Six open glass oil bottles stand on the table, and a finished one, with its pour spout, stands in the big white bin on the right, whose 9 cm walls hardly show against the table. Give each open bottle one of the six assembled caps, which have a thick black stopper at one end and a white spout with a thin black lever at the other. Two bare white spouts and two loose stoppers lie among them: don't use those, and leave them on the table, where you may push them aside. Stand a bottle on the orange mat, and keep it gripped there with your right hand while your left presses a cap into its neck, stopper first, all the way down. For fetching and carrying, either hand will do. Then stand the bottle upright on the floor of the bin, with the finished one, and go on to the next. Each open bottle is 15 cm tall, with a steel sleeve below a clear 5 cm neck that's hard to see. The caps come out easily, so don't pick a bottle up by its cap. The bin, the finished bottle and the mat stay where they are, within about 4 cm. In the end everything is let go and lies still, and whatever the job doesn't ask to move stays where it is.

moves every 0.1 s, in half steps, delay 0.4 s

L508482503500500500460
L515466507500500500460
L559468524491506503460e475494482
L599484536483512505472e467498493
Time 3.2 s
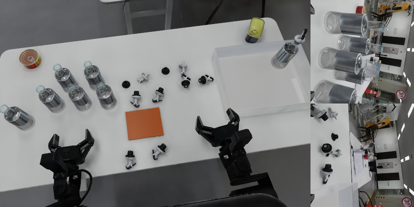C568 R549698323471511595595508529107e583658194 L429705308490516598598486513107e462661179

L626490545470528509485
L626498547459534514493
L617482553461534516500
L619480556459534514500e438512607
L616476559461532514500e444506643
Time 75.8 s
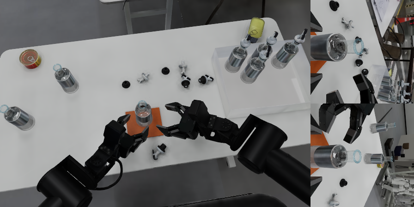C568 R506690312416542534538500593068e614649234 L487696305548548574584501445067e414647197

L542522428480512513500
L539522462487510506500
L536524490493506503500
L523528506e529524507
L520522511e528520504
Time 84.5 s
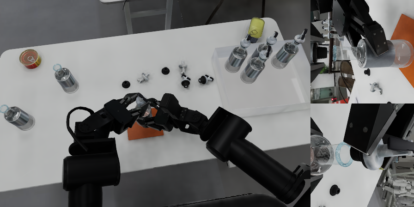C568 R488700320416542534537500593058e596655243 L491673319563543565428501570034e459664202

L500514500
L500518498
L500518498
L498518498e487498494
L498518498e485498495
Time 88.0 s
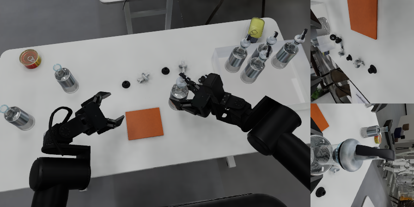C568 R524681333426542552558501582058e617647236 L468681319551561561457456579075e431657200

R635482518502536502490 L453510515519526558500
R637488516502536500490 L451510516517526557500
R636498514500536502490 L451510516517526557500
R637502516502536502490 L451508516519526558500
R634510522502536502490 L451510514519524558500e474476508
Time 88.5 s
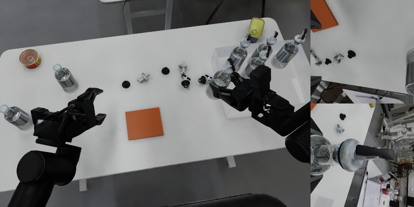C568 R557675340446542573580500559058e626642223 L456684323530571564505432573075e416649204

R634516526502536502490 L453510515517524555500e479478507
R624518545502534502490 L455512515517524555500
R618522562502532502490 L451510516517524557500
R595522590504522503490 L453512515517526555500
R576528606504516501490 L451510514517526555500
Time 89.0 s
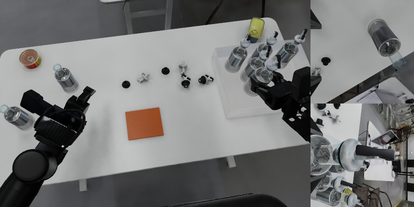C568 R588677344469541585594500534058e627640215 L444687326509570571551436557075e408642206

R546548591504508501490 L449512514517524557500
R525564569 L451512516517524557500
R506568537 L444518523516522553500
R499554518 L432520530515520547500
R495524507 L447522538507512530500
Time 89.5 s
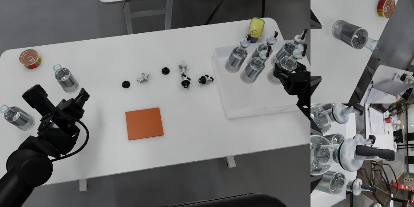C568 R616688364488541591599500513058e622645227 L431689331492555583591470529075e403636208

R495504505 L469522542502504512500
R496500501 L491508529e519518517
R496500501 L496500512e510510504
R494500499
R494500499
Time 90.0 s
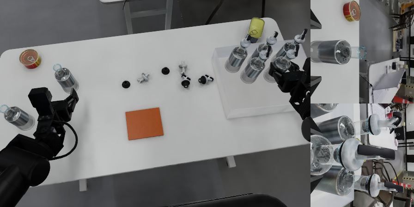C568 R617700368488540591599500513058e616648236 L419694337488543589599500514075e403636211

R496500499
hold
hold
hold
hold
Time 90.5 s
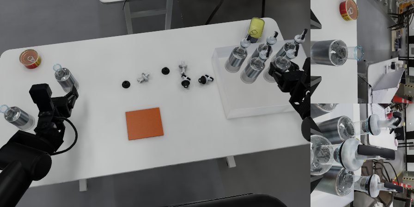C568 R617700369488540591599500513058e615648237 L418694340488543590599500514075e405638213

R498500500500500502514 L498504510
R500500500500500502510 L499506518
R502484488498500500509 L498510538
R506466477 L495514554
R501448458 L495518558
R489446442 L493516558
R448466435494502497500 L495512546
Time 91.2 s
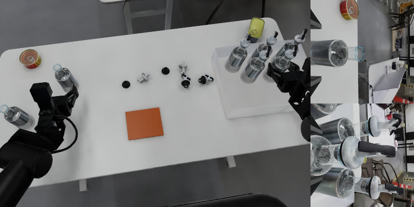C568 R615699368487541590599502513067e617647234 L418696343488543589599500513075e408639216

R415488440490502498500 L497504534
R383492457484502499500 L497500518
R377490472478504498500 L499496508
R366478490478502500500 L499496504
R368476499480504501500 L501496504
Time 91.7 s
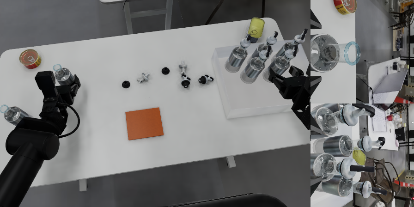C568 R609690356489544589599501511067e621646224 L417701354488543589599500513075e414642225

R368480503480504499500 L502496502
R366488501480504499500
R366500501478504500500
R367512497478504500500
R373524496478504500500
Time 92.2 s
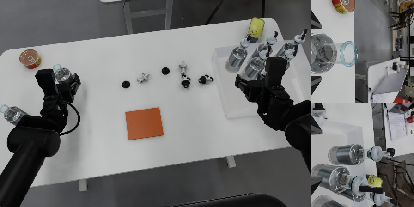C568 R579690349495562578600501506067e611652228 L416701355488543589599500514075e416642227

R374534492478504500500
R389544498484502501500
R400548502489500502500e460488536
R443546513494502499500e498486536
R480542523
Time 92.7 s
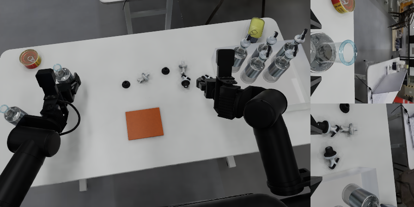C568 R547695347500578563600500501067e586658242 L417701356488543589599500513075e416642227

R503522519
R503506507
R503498505
R504498503
R504498503
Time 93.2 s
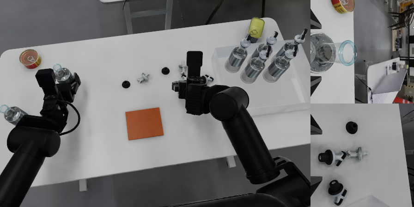C568 R530706349500582557600501499067e576656249 L417701356488543589599500513075e415642227

R506498503
R504498503
hold
hold
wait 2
R501506504500500500482 L500500500500500500460
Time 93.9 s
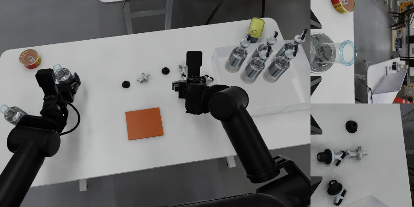C568 R530706349500582557600500499067e576656250 L416701356488543589599500513075e415642227

R503512509500500500483 L500500500500500500460
R502526514500498500488 L500500500500500500460
R503534521500496500500e525484530 L500500500500500500460
R502538523e524480536 L503484492500500500460
R506536525 L507466485500500500460
R497528516 L541464470502506498490
R498520512 L573472459502510498490
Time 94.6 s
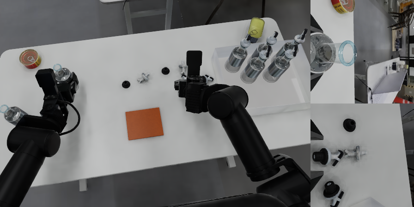C568 R530710352499582558600502500051e577655252 L416701356488543589599500514058e415642226

R497510506e510490516 L603492450498528498490
R496504499e516490513 L612500449498544500490
R504502501 L607502451500550502490
L607502451500552500490
L605502452500552500490
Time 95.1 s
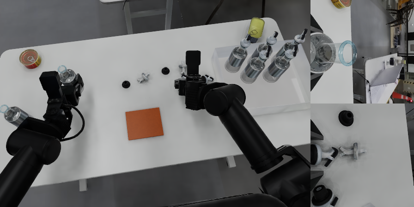C568 R530716356499582558600501501051e579652257 L430694348497542591600499504058e410640220

L603502452500550500490e497500493
L606496457500550500490e504504501
Re515492510 L607498455500550498490
Re516490511 L611498455500552498490
R504500503 L610498457500550500490
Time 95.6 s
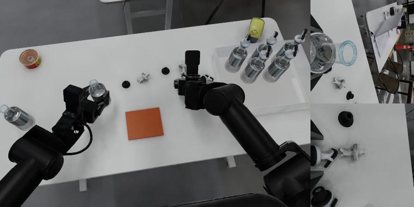C568 R531716356499582558600500501051e581651259 L458695336538543582591501458058e406637217

R498500500 L601500464500536500490
L595506465500522498490
L567520474500512498490
L536532488
Re513492508 L509524495
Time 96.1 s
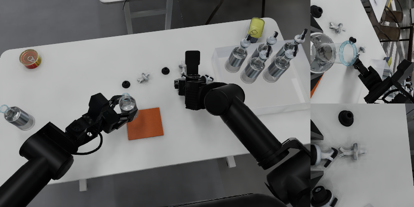C568 R531716356499582558600500501051e582650260 L484696324568544559565501424058e409639220

Re511494508 L505508497
L505502497
L505502497e505508493
L502502498
L502502498
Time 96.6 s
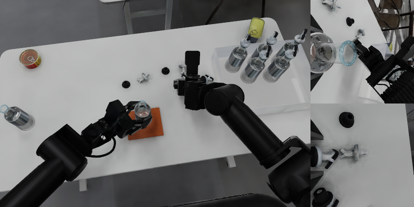C568 R531716356499582558600500501051e583649261 L493700321571543556561501421058e412642221

hold
hold
hold
hold
hold
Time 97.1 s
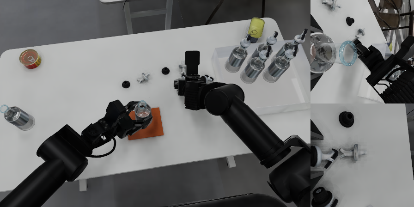C568 R531717356499582558600500501051e583649261 L493700320571543556561500421058e413642221

R500500500500498500460
R500500500500498500460
R500500500500498500461
R498498500500500500467
R498498500500500500467
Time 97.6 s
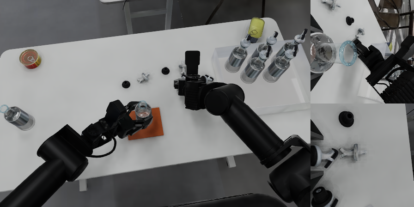C568 R531716356499582558600500501039e583649261 L493700320571543555561500421058e413643221

R498500500500500500467
hold
hold
R499480494
R498460488
